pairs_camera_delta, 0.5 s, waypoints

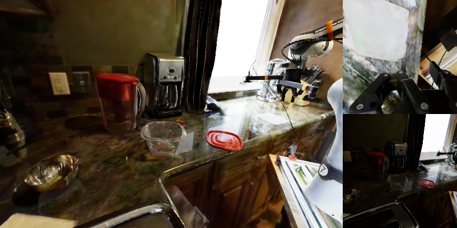R 669 -80 860, -9 98 17, 46 19 -86, 45. Camera 366, 4 -93 -37

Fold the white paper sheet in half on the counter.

position x=-4 y=+11 z=+11 rotation rx=+1.4 ry=-0.7 rz=+0.2 grip=-1
